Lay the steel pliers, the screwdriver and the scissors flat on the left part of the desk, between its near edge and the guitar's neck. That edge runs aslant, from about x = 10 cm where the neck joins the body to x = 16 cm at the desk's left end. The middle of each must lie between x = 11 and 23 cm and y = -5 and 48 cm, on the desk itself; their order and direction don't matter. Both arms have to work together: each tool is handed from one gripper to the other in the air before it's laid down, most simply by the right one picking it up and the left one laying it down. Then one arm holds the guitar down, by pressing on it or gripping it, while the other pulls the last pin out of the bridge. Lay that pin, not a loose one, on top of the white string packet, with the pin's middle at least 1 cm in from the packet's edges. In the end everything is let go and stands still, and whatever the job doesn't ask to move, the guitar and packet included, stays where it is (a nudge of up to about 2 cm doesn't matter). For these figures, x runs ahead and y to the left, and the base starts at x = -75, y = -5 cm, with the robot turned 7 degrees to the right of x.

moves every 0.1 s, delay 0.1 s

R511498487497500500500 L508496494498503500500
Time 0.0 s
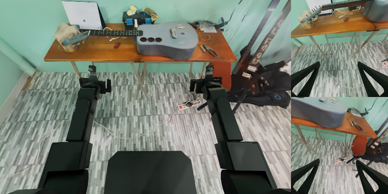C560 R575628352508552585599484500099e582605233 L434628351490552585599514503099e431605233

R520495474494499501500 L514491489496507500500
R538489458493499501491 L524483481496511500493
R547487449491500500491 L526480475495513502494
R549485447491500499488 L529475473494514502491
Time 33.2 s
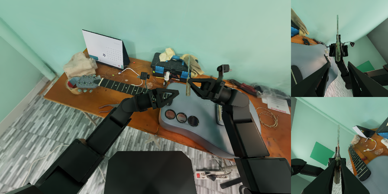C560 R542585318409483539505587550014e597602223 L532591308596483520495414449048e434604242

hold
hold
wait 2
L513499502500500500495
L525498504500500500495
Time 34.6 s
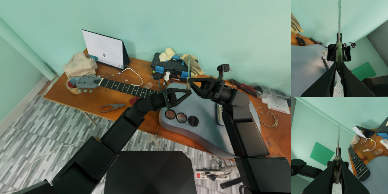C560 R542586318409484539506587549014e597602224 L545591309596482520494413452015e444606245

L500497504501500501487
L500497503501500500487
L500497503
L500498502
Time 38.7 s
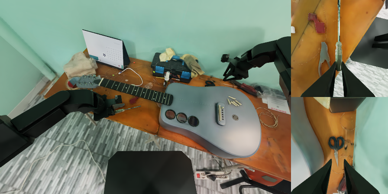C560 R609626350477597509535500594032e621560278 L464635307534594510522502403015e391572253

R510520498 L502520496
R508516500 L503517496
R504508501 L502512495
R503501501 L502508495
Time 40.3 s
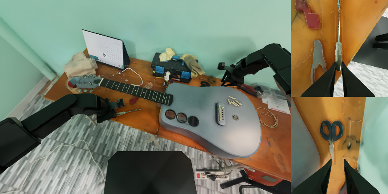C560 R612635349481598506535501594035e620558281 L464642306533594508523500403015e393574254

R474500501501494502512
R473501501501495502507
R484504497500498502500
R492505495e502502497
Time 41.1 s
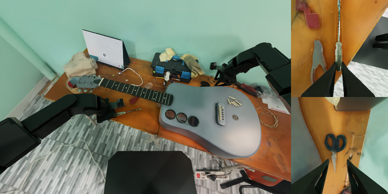C560 R603635350480598505529501596048e618559282 L464642306533594508523500403015e393574254

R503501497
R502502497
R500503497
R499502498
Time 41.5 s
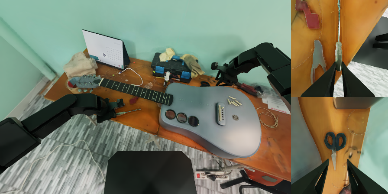C560 R604634350480598506529500596048e618559282 L464642306533594508523500403015e393574254

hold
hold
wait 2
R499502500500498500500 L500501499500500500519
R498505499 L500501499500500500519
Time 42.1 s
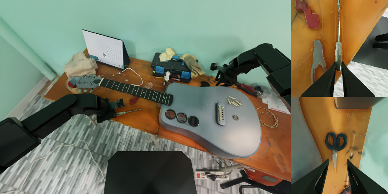C560 R603635349479598506529501596048e618559282 L464642306533594508523500403015e393574254

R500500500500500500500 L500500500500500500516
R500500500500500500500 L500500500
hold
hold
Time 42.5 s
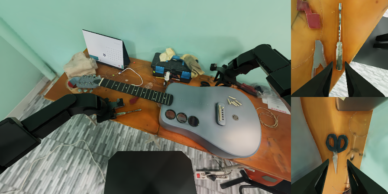C560 R602636349478597505528501596048e618559282 L464642307533594508523501403031e393574254

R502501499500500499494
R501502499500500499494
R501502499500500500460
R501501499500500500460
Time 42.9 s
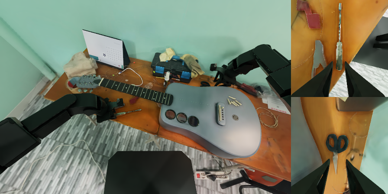C560 R602636349478597506528501596036e618559282 L464642307533594508523501403031e393574254

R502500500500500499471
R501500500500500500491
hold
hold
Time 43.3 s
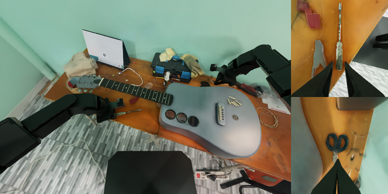C560 R602636349478597506528501596000e618559281 L464642307533594508523501403031e393574254

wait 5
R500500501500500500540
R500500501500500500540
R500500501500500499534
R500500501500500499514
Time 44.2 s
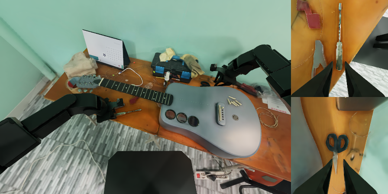C560 R603636349478597506528501596033e618559281 L464642307533594508523501403031e393574254

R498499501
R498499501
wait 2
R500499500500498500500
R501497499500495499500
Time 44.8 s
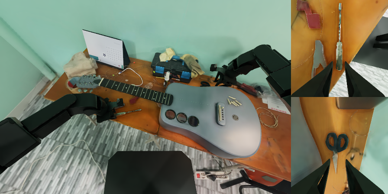C560 R603636349478597506527501596041e618559282 L464642307533594508523501403031e393574254

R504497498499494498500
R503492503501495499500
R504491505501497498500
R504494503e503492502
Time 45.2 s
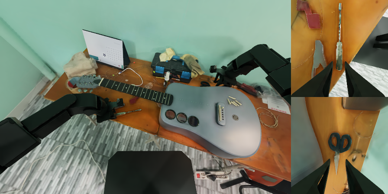C560 R603636348479598503522502598041e618558283 L464642307533594508523501403031e393574254

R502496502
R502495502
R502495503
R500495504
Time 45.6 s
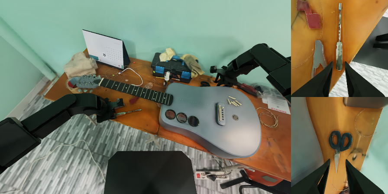C560 R604636347481598502520502598041e619557283 L464642307533594508523501403031e393574254

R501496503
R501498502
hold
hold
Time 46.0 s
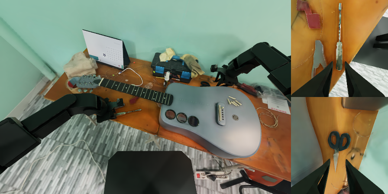C560 R604635348480598503520501598041e619556283 L464642307533594508523501403031e393574254

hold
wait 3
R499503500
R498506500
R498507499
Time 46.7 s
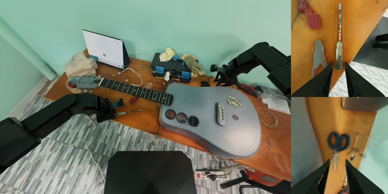C560 R603635349480598504520501598041e619556284 L464642307533594508523501403031e393574254

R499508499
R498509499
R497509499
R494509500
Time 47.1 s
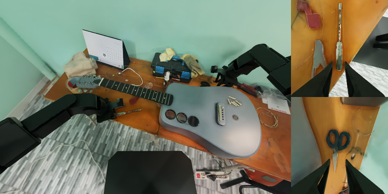C560 R604637348480598504521500598041e618556284 L464642307533594508523501403031e393574254

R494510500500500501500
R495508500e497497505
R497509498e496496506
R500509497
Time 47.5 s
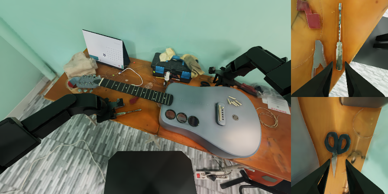C560 R602640349479598505521500598041e617556285 L464642307533594508523501403031e393574254

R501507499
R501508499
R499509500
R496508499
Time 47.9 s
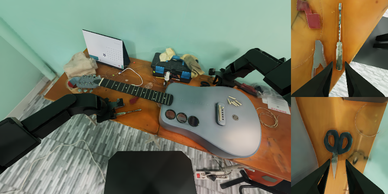C560 R604642349479598505522500598041e617555286 L464642307533594508523501403031e393574254

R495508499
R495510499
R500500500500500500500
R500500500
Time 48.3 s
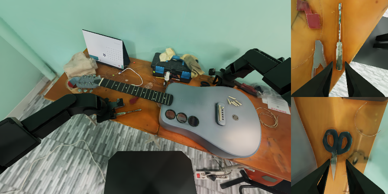C560 R604643349478597505522500598042e616555287 L464642307533594508523500403031e393574254

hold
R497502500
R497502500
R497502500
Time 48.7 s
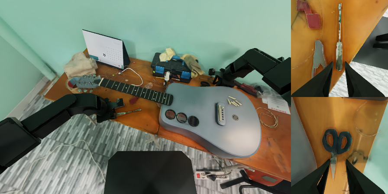C560 R604643349479598505521500598042e616555287 L464642307533594508523500403031e393574254

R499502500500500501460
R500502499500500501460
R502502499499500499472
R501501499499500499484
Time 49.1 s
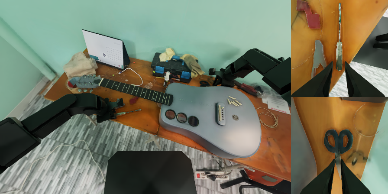C560 R604643349478597506522499598016e616555287 L464642307533594508523500403031e393574254

R501501499500500499484
R498501499500500500484
R498501499
hold
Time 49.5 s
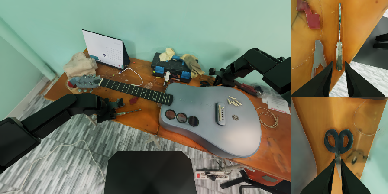C560 R605643349479598505522499598016e616554287 L464642307533594508523500403031e393574254

R498501499
R499501499
hold
R499483500 L500482499
R499465500 L500464498
R498442504503499503490 L500439500503501499500
R503431503503500502490 L495424503505500500500
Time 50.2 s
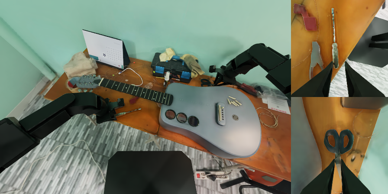C560 R603634349480598502521502598016e619554285 L465637303533594503523495403031e392573253

R493430499501503508490 L500417507505499497500
R482435493498506514490e523475487 L510417507504499493500
R478457483493508517490e522471488 L526436506499496484500
R481471476490508516490 L537452507495492477500
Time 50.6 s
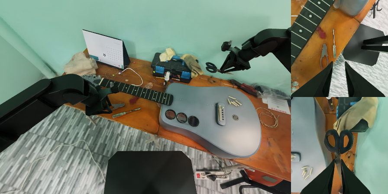C560 R595607348461592503529509595016e627549278 L468610302541591502526490404031e387566254

R468479477490510522490 L541473507491490475500e509510507
R464488475490508522490 L546482507491491474500e515519505
R463496471489508523490 L541490506489490476506
R464498470488509524490 L543492506488489474506
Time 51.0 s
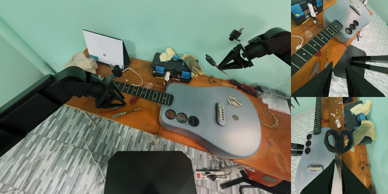C560 R582596341433574501537533587016e633545273 L485599304570571498531467411032e391570256

R463494471489509525490 L542494505487490474505
R462492472489509524490 L541493507487490474500
R462491471489510525490 L540492508488489475500
R462487472491510526490 L540493507487489475500
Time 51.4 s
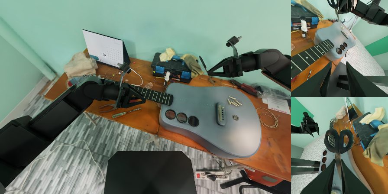C560 R567594333411544505533560573016e635551265 L504596305592539500525440424037e403583254

R463486473490510526490 L541492506487489474500
R462486473490509525490 L540493508487489474500
R464486475491508523490 L536494506488491476505
R466486477492508523490 L532496507489491479505
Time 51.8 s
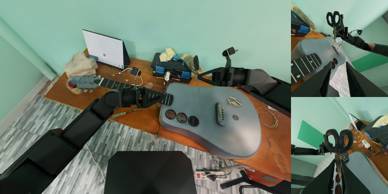C560 R553589325402512518520578559016e636558257 L522593307599503510509421439038e418596248

R471488481494506519490e492526484 L524496507491492484500e537519486
R475490483495504515490e491524486 L519497506493494487500e532514488
R487491492498503509490 L507497506497496492500
R495494496500500504490 L499499506498498498500
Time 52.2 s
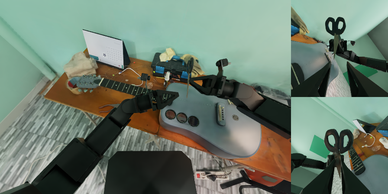C560 R543587319404492527507586550016e634565251 L533592307597483519495414449041e432604243

R500495500 L494498506
R500497501 L494497505
R500497501 L494496504
R500497501 L494496504
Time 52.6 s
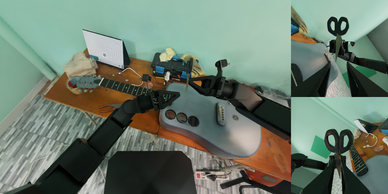C560 R542586318404491527506586550016e633566251 L534592308597483520495413450041e434604243

L496497503
L497499502
L498499502
L498499501
L498499501
hold
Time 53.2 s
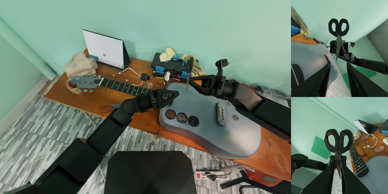C560 R542586319404490527505586550016e633566251 L533592308596483520495413451041e434604243

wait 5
L511498504502501500500
L521495507503501500500
L525493510504500500496
L528493507503501499500
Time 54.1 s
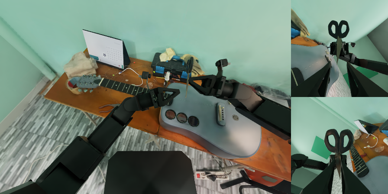C560 R542585319404490527505586550016e633566251 L535591310596482520495415448041e435604245

L523498505502501500495
L518500505
L515499504501501500500
L515499503
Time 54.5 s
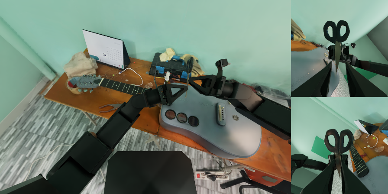C560 R542585318404490527505586550016e633566251 L541589312596481520495416446036e441605248

L512500502501501500465
L509500501501501500465
L506501500501501500481
L506500499501501500490
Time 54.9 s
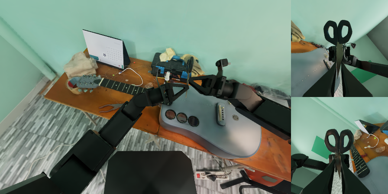C560 R542585318404489527504586551016e633566251 L543589313596481520495416445012e442605250

L506500499501501500490
L506500499501501500490
L506500499
L506500499
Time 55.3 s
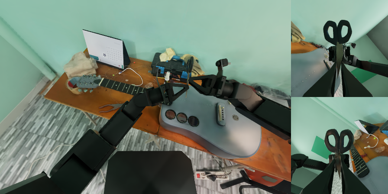C560 R542585319404489527505586551016e633566251 L543589314596481520495417445012e442605250

L505500498
L505500498
L505499498
L505499498
R499501498 L505499498
R499501498 L504499497
R499501498499499499520 L504499497
R499501498499499499520 L504499497
R499500498500499500517 L504499497
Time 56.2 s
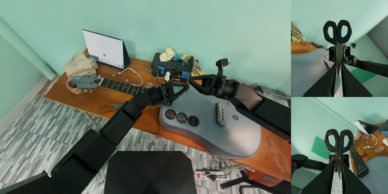C560 R543585319404489527505586550024e633566251 L544589313596481519494417445012e443605250

L498500502
R502502501 L496501503
R502501501 L496501502
L497502502
R513501498 L480500499500500502490
R526503495 L463500495
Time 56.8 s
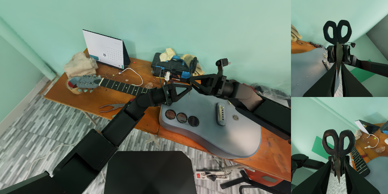C560 R542584318404488526503586551033e634565250 L545589312597481518494417445012e442604250

R537513492502498488500 L449503491507503512490
R539519489504495479500 L450509485512508522490
R533513489507492476500 L458506486514511525490
R526509492508491477500 L466501490516511525490
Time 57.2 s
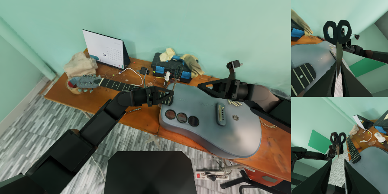C560 R554589313402504519514583554033e639558247 L527594309600502509507422438012e426599250

R520503496509491478500 L472499489516512524490
R518504495509491477500 L472502486514512524490
R516503492509490478500 L470506487514512525490
R515502491508489478500 L471504488515512524490
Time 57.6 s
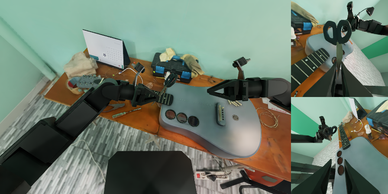C560 R563593309407535508531569565033e643548246 L514597306593537497521442421012e412589257

R516504491508489478500 L471504488515512524490e479478510
R515503491509489479500 L471504486514512524490
R515504491508490478500 L472505486514512524490
R515503491508490478500 L472506487514512524490
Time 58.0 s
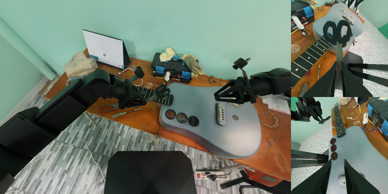C560 R570597305422563500540550577033e646541246 L501601303571570494524468408012e404580262

R514502490508489478496 L472513488514512524490
R514503490508489478500e503493496 L472520487513513525490e485474514
R514502490508488479500e502495496 L479539490509510519490e491484509
R513501492509489480500 L484555496507507514490
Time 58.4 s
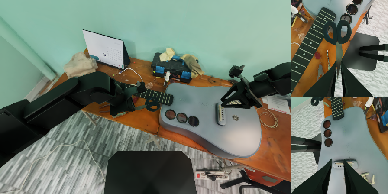C560 R577601301448585496541529587030e647537245 L490609300542591502514496401012e399574266

R516504493508490479500 L493563495499502506490
R515504493508490480500 L497565492494500502490
R515507500507491483500 L501550497496499501490
R515509502505492486500 L502539498497499501490
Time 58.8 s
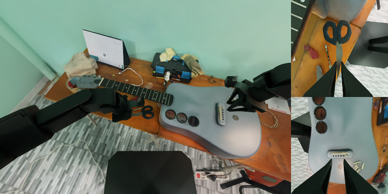C560 R584604299476597501534508594030e647537244 L487629302535594506510502401012e400575265

R513511511504496492500 L502530496
R510512515502498497500 L502526493497500500490
R510512518 L502520493
R510510516 L502517493
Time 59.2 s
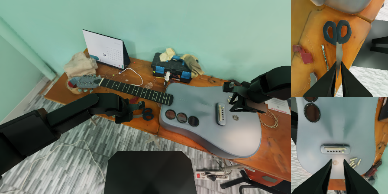C560 R589608301486599503529501596030e646538246 L487639303534594506511502401012e403577265

R507505511 L503511493498500499518
R504502507 L504507492498501499518
R500500505 L503505492498501500515
R500500505 L503505492
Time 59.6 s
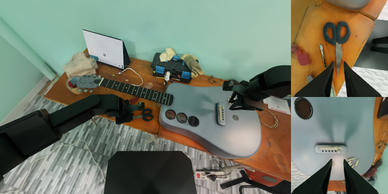C560 R591610303486599503530501596030e646539247 L487641303534594505511502401026e403578265

R500500504 L504505492
R501500504 L504505492
R501500503 L502504494
R500500502 L500503497
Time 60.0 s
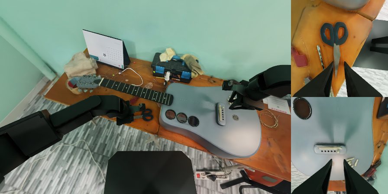C560 R591610304487599503529501596030e646539247 L487642302534594504510501401027e404579265

hold
L500482497
L500463496
L502437497502501498500
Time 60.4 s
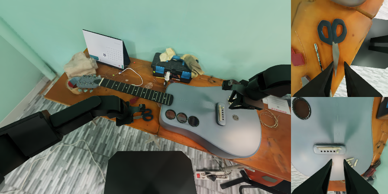C560 R591610304487599504529500596030e646539247 L487640300532595501511498401027e403578265

L497423501504500498500
L509419511506498498500
L524424512506495498500
L551451516505490497491
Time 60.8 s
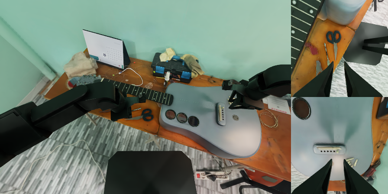C560 R591610304487599504529500596030e646539247 L488616299530595502517497401027e402574268

L572473519504486495491e558514545
L579488520502485496488e569513546
L568495525503485501494
L569499525500483499493
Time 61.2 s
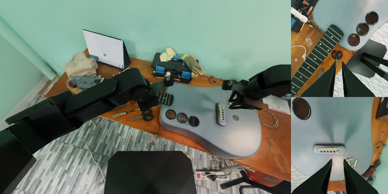C560 R591610304487599504529500596030e646539247 L514606307532594514539500408014e423579282

L571501522499483500500e576499530
L560508524500485501492e563490527
L549514526502490502500
L525524519500493502500
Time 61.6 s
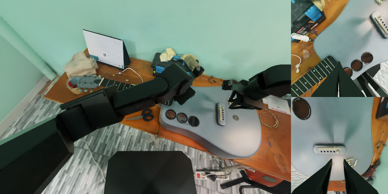C560 R591610304487599504529500596030e646539247 L541607314530593520558499419000e451581291

L511528512500497502500e511493507
L501523507e501490509
L496517508500500504500
L495506513
